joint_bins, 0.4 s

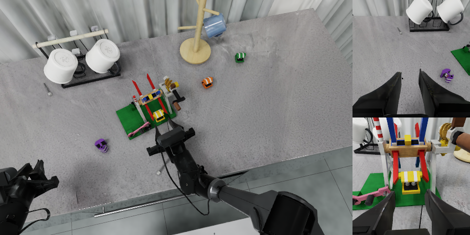R joints 45 110 -57 50 -44 -28, 420 -10 62, 93 26 -28, 26 -96 -1, 44. L joints 15 62 -50 -32 30 34, 326 339 178, 82 0 -57, 1 -100 1, 25. Camera 141 -2 759, 39 -7 -92, -20 -98 -1

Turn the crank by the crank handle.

134 75 149 158 130 60 113 128 128 128 128 128 128 65
